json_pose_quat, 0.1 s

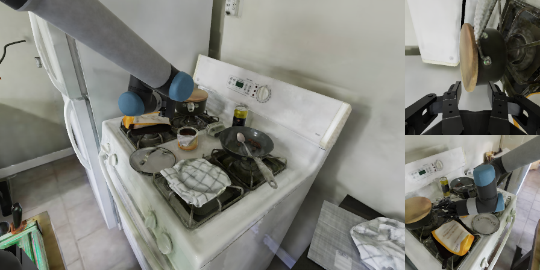R 637 344 150, 81 51 -29, -25 -15 -96, 40. Camera 221 -357 492, 55 64 -54, 78 -62 7
{"arm": {"position": [0.637, 0.344, 0.150], "rotation": [0.522, -0.702, 0.389, -0.287], "gripper": 0.040}}

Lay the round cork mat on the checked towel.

{"arm": {"position": [0.639, 0.341, 0.150], "rotation": [0.522, -0.702, 0.389, -0.288]}}
